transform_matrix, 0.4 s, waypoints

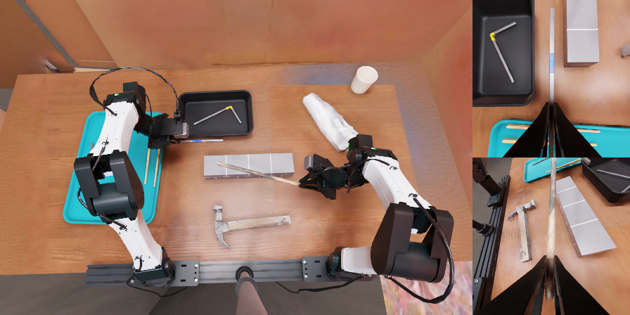R 241 -167 112, 3 75 -66, 95 -22 -21, 11. L 399 225 105, 1 -47 -88, -100 1 -2, 7. Camera 30 30 913, 35 0 -94, -3 -100 -1
right matrix: 0.301 0.953 0.035 0.241 0.618 -0.223 0.754 -0.167 0.727 -0.205 -0.656 0.112; gripper: 0.011
left matrix: -0.015 -1.000 0.014 0.399 -0.883 0.007 -0.469 0.225 0.469 -0.019 -0.883 0.105; gripper: 0.007

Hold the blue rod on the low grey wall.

right matrix: 0.042 0.999 0.002 0.236 0.742 -0.033 0.669 -0.138 0.669 -0.027 -0.743 0.061; gripper: 0.000
left matrix: 0.000 -1.000 -0.019 0.395 -0.880 0.009 -0.475 0.225 0.476 0.017 -0.880 0.095; gripper: 0.000
